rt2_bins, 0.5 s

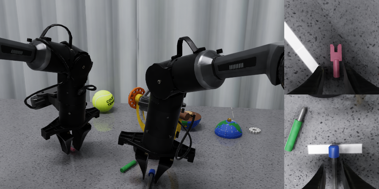R 287 -23 23, 21 17 -96, -4 -98 -18, 19. L 390 177 16, 21 16 -97, 80 -60 7, 24. Camera -311 -83 391, 94 12 -32, 13 -99 0

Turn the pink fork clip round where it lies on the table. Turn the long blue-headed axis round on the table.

0 129 129 123 128 128 128 206 128 128 128 128 128 127 212
